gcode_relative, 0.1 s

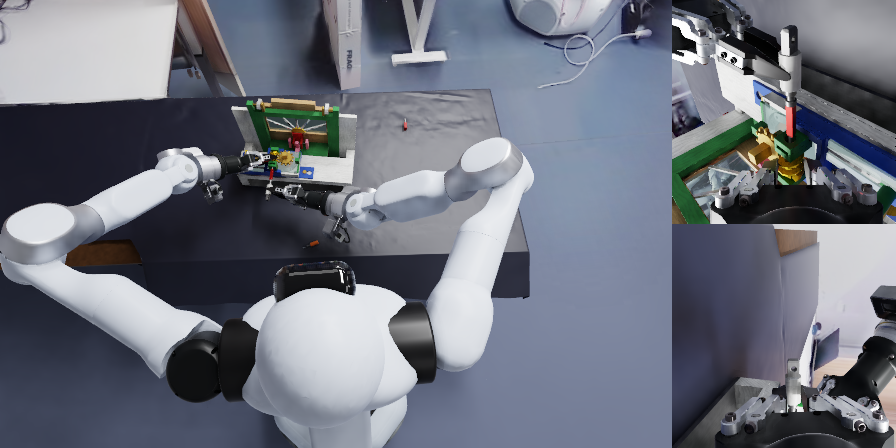R 465 134 126, 41 88 -25, 5 25 97, 16. L 566 127 130, 40 -71 -58, 12 67 -74, 27. Camera -28 -21 1167, 34 -2 -94, -9 -100 -1

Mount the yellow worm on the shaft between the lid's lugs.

T1 G91 G1 X2.2 Y-0.7 Z0.0 A0.0 B0.0 C0.0 S0.0
T2 G91 G1 X0.0 Y0.0 Z0.0 A0.0 B0.0 C0.0 S0.0
